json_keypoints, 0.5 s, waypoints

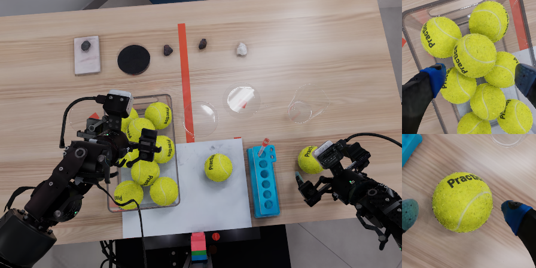R 214 -282 45, 55 24 -80, 53 -84 11, 91. L 305 116 120, 43 -22 -87, -30 -95 10, 73. Camera 128 -10 816, 22 -2 -97, -9 -100 0
{"right": {"points": [148.0, -310.5, 141.4, 184.0, -235.3, 38.8, 243.1, -328.4, 51.3]}, "left": {"points": [253.6, 143.3, 224.5, 291.5, 72.2, 124.1, 319.4, 160.5, 115.3]}}

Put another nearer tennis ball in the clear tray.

{"right": {"points": [152.4, -309.2, 134.1, 188.0, -234.3, 31.0, 247.7, -327.8, 44.2]}, "left": {"points": [249.9, 148.2, 249.3, 287.9, 77.5, 148.9, 315.1, 165.5, 139.8]}}
